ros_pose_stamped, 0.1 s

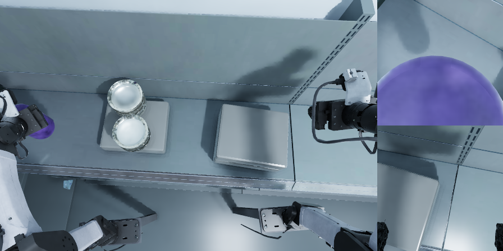R 277 -347 318, 48 3 -88, 4 -100 -1, 94. L 342 489 237, 53 25 -81, 41 -91 -1, 77. Camera 73 28 898, 31 -2 -95, -7 -100 -1
right_pose: {position: {x: 0.2769, y: -0.3465, z: 0.3181}, orientation: {x: -0.968, y: -0.018, z: -0.250, w: 0.009}}
right_gripper: {position: 0.0940}
left_pose: {position: {x: 0.3420, y: 0.4887, z: 0.2366}, orientation: {x: -0.931, y: -0.196, z: -0.301, w: 0.070}}
left_gripper: {position: 0.0766}

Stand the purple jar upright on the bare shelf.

right_pose: {position: {x: 0.2768, y: -0.3465, z: 0.3183}, orientation: {x: -0.968, y: -0.018, z: -0.250, w: 0.009}}
left_pose: {position: {x: 0.3597, y: 0.5407, z: 0.1937}, orientation: {x: -0.921, y: -0.225, z: -0.310, w: 0.076}}
left_gripper: {position: 0.0357}
